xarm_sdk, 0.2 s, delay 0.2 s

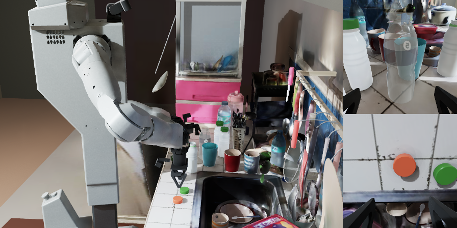R 350 -289 108, 1 0 -100, 27 96 0, 64. L 517 220 101, 43 -90 -5, -90 -43 -1, 87. Camera 120 -1744 960, 12 93 -34, 99 -13 0
right.set_servo_cartesian([350.0, -289.1, 107.9, 179.9, 0.6, 164.5])
right.set_gripper_position(602)
left.set_servo_cartesian([516.6, 220.4, 100.9, -168.4, -87.1, -76.4])
left.set_gripper_position(818)

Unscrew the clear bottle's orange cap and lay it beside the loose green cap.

right.set_servo_cartesian([349.9, -286.7, 109.1, 179.3, 0.0, 164.9])
right.set_gripper_position(607)
left.set_servo_cartesian([516.7, 220.6, 100.9, -168.2, -87.1, -76.5])
left.set_gripper_position(833)
